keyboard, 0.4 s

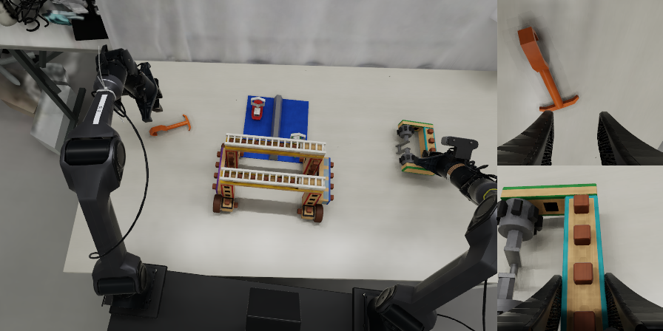R 549 895 421, 1 70 71, 99 8 -10, 31. L -244 831 551, 19 97 18, -9 -17 98, 34. Camera 950, 2 92 39, 100 -2 0

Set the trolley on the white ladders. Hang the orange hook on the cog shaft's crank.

R> x31 L> d7 f15 s4 k4 q13 l1
